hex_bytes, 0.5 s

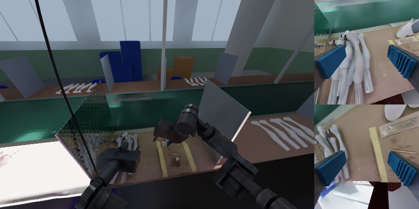R 30 507 375, -32 92 25, 93 35 -10, 74. L -133 491 322, 7 60 80, 99 1 -10, 73. Base. Camera 635, 0 57 82, 100 -1 0

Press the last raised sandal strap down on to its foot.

80580A8047FB8077FF01181180A7E17FF7F07FA000800800800
